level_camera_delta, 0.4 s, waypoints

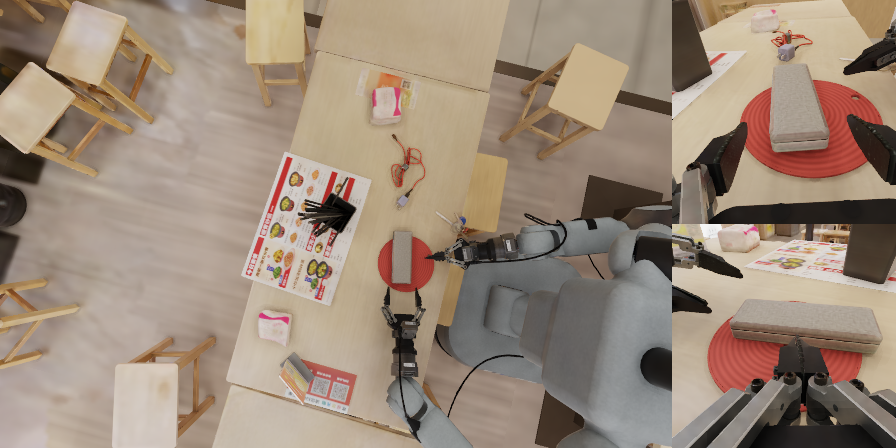R 279 1092 -9, -93 34 -12, -13 1 99, 0. L 200 1089 -101, 4 34 94, 100 0 -4, 78. Camera 1142, 0 100 9, 100 0 0

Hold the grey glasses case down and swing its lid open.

R493511499500500500500 L503522510500498500499
